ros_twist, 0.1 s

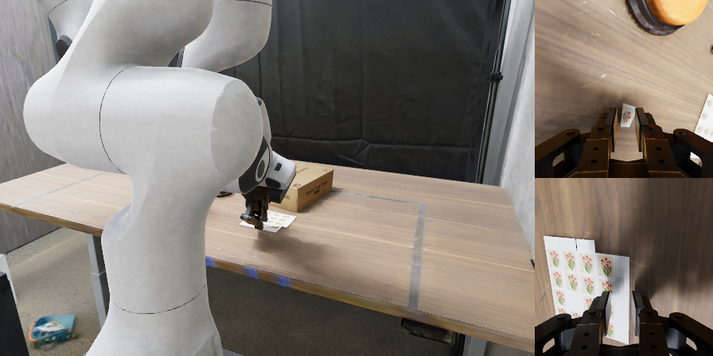R 443 -180 32, 41 9 -91, -91 3 -41, 20. L 489 43 28, 24 -54 -81, 33 -74 59, 17. Camera -298 -520 427, 86 38 -34, 40 -92 0

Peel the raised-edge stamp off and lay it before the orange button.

right_twist: {linear: {x: -0.016, y: -0.001, z: 0.010}, angular: {x: 0.00, y: 0.00, z: 0.00}}
right_gripper: {position: 0.020}
left_twist: {linear: {x: -0.012, y: 0.019, z: 0.026}, angular: {x: 0.00, y: 0.00, z: 0.00}}
left_gripper: {position: 0.014}
